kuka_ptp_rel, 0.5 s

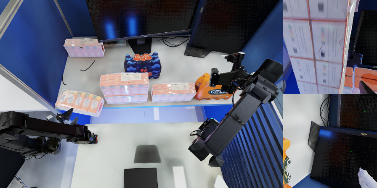R joints -46 41 67 -70 -48 -125, 211 -324 319, 85 15 -50, 50 8 86, 87. L joints 106 121 32 -74 53 77, 120 387 49, 92 -34 -21, 20 -5 98, 84. Camera -181 38 828, 47 -2 -88, -3 -100 1

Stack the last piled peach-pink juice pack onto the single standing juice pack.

R: GRIP(87.6)
L: PTP_REL {A1 -0.23, A2 0.53, A3 0.26, A4 -0.11, A5 -0.16, A6 0.22}
L: GRIP(85.2)
